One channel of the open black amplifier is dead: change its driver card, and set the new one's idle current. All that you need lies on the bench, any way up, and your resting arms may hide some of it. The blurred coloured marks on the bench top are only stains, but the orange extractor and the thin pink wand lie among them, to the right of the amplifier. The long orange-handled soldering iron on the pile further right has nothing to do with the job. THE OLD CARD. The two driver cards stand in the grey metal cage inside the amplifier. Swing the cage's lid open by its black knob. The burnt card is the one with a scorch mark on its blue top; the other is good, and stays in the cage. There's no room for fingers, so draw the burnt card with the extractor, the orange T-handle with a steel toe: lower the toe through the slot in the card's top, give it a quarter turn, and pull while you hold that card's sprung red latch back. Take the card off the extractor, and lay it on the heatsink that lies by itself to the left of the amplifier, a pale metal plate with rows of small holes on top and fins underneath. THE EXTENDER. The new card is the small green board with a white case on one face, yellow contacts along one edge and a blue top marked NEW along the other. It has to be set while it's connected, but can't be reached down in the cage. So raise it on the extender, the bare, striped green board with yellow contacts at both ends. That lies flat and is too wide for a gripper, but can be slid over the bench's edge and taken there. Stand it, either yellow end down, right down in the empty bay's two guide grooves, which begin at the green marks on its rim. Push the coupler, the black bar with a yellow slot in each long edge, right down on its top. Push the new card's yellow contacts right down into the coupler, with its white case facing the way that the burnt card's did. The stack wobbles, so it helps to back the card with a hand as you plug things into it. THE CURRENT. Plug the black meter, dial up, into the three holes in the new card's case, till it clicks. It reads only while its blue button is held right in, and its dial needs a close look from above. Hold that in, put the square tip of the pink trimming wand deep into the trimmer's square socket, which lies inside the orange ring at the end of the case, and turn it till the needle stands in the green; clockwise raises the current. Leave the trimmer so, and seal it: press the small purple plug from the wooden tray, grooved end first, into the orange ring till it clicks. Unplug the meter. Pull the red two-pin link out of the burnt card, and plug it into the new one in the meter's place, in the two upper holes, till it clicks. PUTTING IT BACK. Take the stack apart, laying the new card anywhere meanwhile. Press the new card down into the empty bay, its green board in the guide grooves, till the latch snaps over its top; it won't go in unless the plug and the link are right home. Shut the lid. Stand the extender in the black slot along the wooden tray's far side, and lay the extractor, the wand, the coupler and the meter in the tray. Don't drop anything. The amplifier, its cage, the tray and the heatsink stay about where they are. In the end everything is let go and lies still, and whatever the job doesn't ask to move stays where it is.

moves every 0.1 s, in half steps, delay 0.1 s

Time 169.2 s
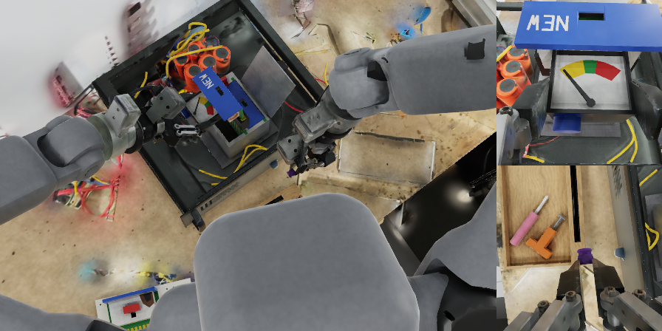C574 R517785333473594481444500583013e600649330 L475773360564560548560500420060e374676272

R479480510500536502490
R479482510500536502490
R479484512501536504490
R480484508501536504490
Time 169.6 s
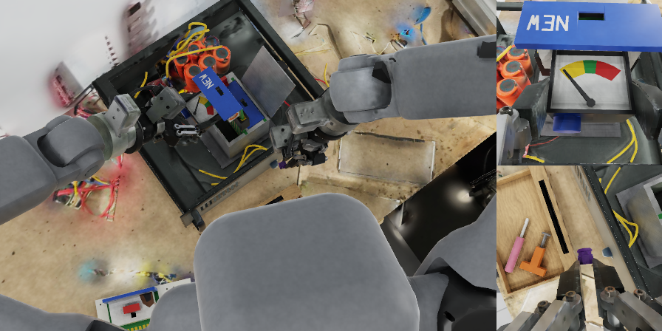C574 R512782336468594490468499595013e604651328 L475773360564560548560500420060e374676272

R482486506500536502490
R480488506502534502490e494490499
R480488506503534503490e484480500
R487490505506534499490
